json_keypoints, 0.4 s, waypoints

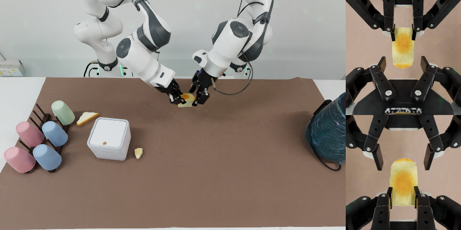R 464 21 194, -5 62 -79, 100 9 0, 31. L 461 65 194, 3 -34 -94, -100 -8 0, 73. Camera 1057 -55 879, -59 4 -80, 2 100 3
{"right": {"points": [470.7, -52.5, 288.5, 438.6, 19.1, 194.2, 489.7, 23.5, 194.1]}, "left": {"points": [457.2, 105.6, 306.6, 414.2, 61.2, 193.6, 507.1, 69.1, 193.7]}}

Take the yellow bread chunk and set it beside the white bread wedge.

{"right": {"points": [468.3, -47.7, 288.4, 451.5, 25.4, 194.1, 471.5, 27.2, 194.0]}, "left": {"points": [457.2, 105.6, 306.5, 407.2, 60.8, 193.5, 514.0, 69.6, 193.6]}}
